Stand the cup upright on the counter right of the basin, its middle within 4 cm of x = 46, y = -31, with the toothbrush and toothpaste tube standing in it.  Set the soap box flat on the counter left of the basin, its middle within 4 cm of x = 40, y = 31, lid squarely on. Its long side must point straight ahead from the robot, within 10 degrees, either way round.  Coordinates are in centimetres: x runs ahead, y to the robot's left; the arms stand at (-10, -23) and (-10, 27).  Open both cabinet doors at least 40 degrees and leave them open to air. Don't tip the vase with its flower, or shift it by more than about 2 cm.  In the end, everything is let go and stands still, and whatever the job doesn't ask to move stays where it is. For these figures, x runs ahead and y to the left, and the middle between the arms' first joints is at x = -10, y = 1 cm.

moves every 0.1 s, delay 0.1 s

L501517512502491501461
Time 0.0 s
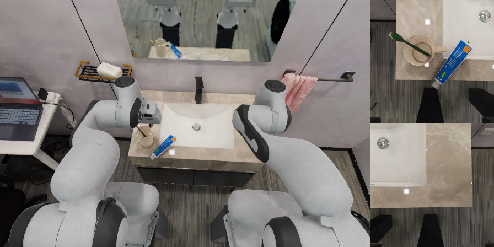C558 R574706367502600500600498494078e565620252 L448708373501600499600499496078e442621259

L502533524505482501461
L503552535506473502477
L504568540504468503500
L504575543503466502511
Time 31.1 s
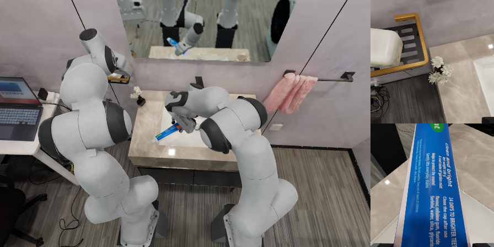C558 R488763404467590472440503580058e537640334 L410696443505597524596501473078e435619318

R571425497519514468500 L445490527499489499500
R572428499518515467500 L446490527499489499500
R572431500518515466500 L446490527499489499500
R573434502517515465500 L448490527499490499500
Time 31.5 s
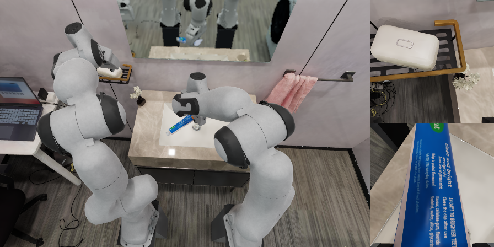C558 R510740407498600493453505588058e545625317 L393694450503597524599501484078e430623326

R574436503516515463500 L450490526499490500500
R576438506515515462500 L465492520499493500500
R577440509514514461500 L480494513499496499500
R581447512513513461500 L492495507
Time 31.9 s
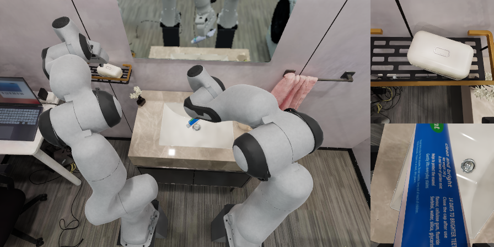C558 R534721409536593506469506595058e555619307 L380693456500597524600501493078e425628333

R584453516513512461500 L498494502
R588466518512511463500 L499493500
R592476519511510465500 L499493499
R594486520509508467500 L499495499
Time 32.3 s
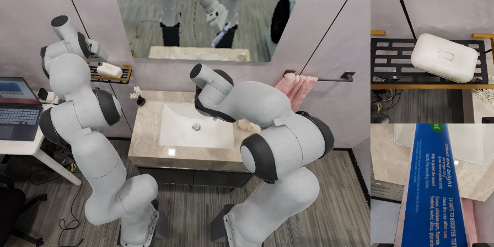C558 R560708412568572509483504598058e559618306 L379692457501597524600501494078e424629335

R594493521508507468500 L499497499
R577506519506505474500
R560517517505503481500
R533516515503500487500
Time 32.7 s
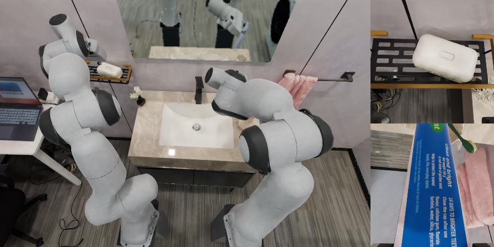C558 R587706416586551506493501600058e559619310 L378691457501597523600500494078e423629334

R514511515503498492500
R503504514503497494500
R499499514504496496500
R499497514504496496500
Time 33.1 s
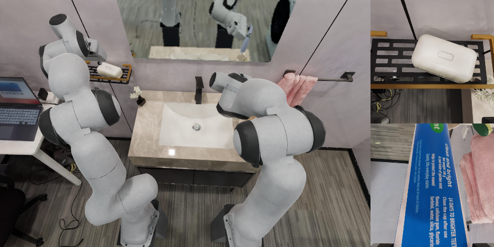C558 R593710416589546504495502600058e557621314 L378691457501597524600500494078e423629334

R499497514503496496500
R499499511502497497500
R499501508
R500502505
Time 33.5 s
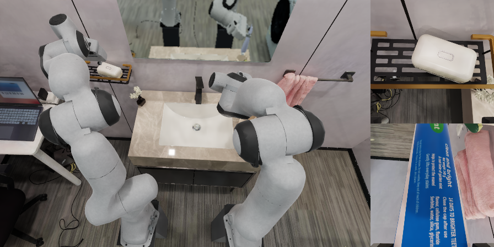C558 R593708419589544508492499600058e556621314 L378691457501597524600500494078e423629334

R501502502
R502501501
hold
hold
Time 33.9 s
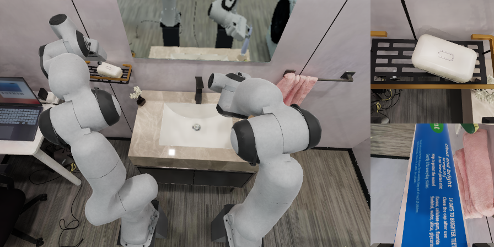C558 R593709420590543508491499600058e555622315 L378691457501597524600500494078e423629334

hold
hold
hold
R499499498
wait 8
R499510498
R499520498500500502500
R497531499
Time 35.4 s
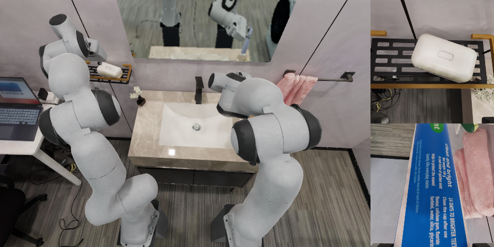C558 R593709420590543508491499600058e555622316 L378692457501597523600500494078e423629334

R496540500
R496545501
R497548502
R498548503
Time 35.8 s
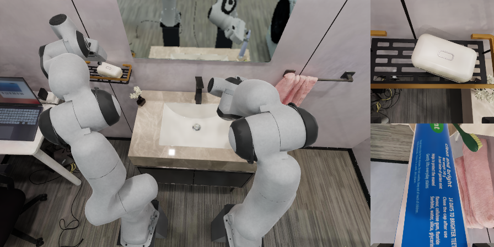C558 R592717419589545510489499599058e554623318 L378692457501597523600500494078e423629334

R499546503500503499500
R500544503500503499500
R501542503501503499500
R502538504501503500500
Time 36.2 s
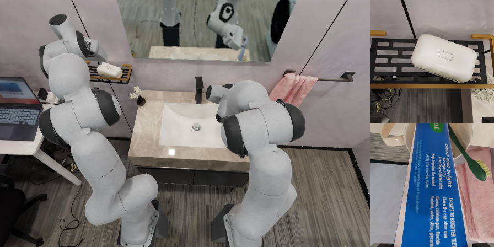C558 R591729419589544510489500599058e550627324 L378692457501597523600500494078e423629334

R503535504501503500500
R503529505501503500500
R504525506501503500500
R503521506501503500500
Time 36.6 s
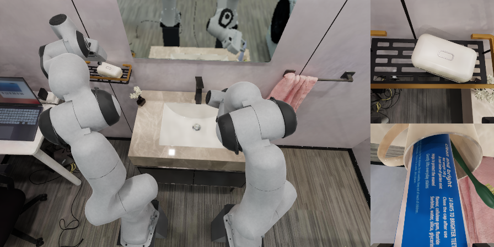C558 R591737418589544510489500599058e547630328 L378692457501597523600500494078e423629334

R503519506501503500500
R503516505502503500500
R502514505502503500500
R502512505501503500500
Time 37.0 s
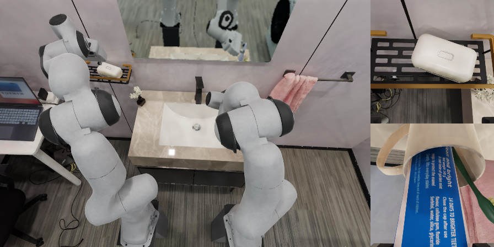C558 R592739418589545510489500599058e547631329 L378692457501597523600500494078e423629334

R502511505501503500500
R502510505501503500500
R502510505501503500500
R502509505501503500500
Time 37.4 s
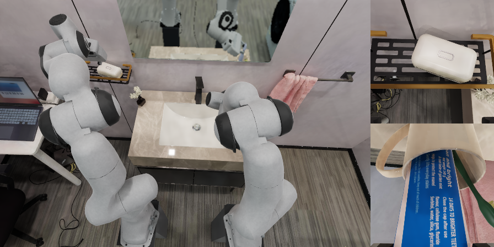C558 R592740419589544510489500599058e546632330 L378691457501597524600500494078e423629334

R501507503
R500504502
hold
R499498499
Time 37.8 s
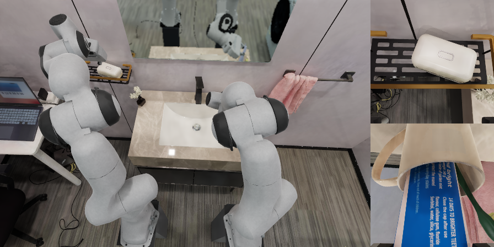C558 R592743420589544508492499600058e545634332 L378691457501597524600500494078e423629334

R499497498
R499497498
R499497498
R499497498
R499497498
R499497498
R499497498
R499497498
R500498497
R500499497
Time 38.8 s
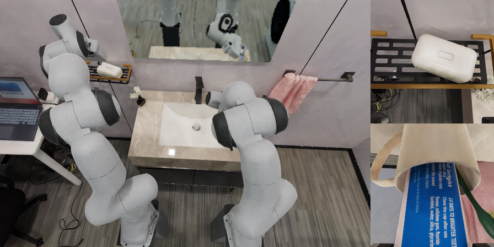C558 R592742420589544508492498600058e545634333 L378692457501597524600500494078e423629334

R500500496
R500501497
R500500497
hold
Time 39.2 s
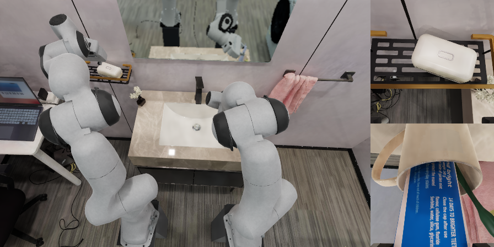C558 R592742420589545508492499600058e545634332 L378692457501597524600500494078e423629334

hold
hold
hold
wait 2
R500500501500500499517
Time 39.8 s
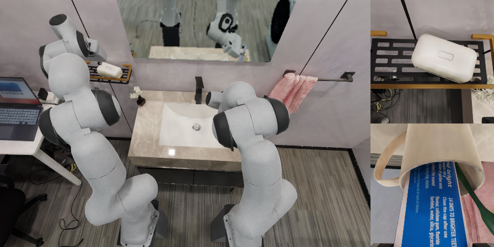C558 R592742419589545508492499600058e545634332 L378692457501597524600500494078e423629334

R500500501500500499517
R500500501500500499513
hold
hold
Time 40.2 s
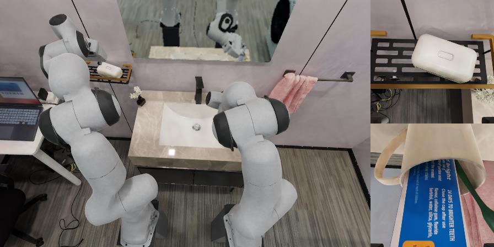C558 R592742419589544507492499600074e545634332 L378691457501597524600500494078e423629334

hold
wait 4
R483492500
R466484499
R447479494499496501500
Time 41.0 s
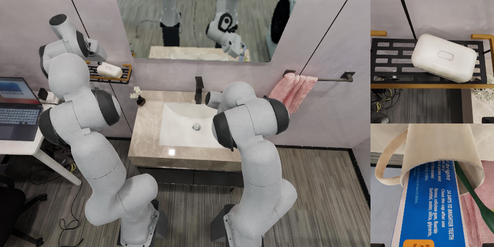C558 R591741419590544508492499600073e545633331 L378691457501597524600500494078e423629334

R435477488498493503500
R430488472496482506500
R430500455493473508500
R432511440491464510500
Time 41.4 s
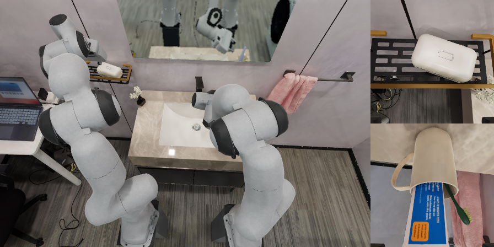C558 R571737417588544516481501598073e543630325 L378691457501597524600500494078e423629334

R433516432490458511500
R433518429490456513500
R432517428491456513500
R431517429491456513500
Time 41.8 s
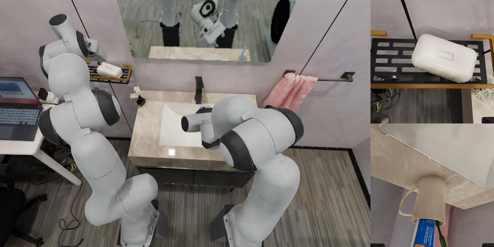C558 R550742400572554544443509582073e548622312 L378691457501597524600500494078e423629334

R431517430491456513500
R431520431491457513500
R432523432491457512500
R438534434492459511500
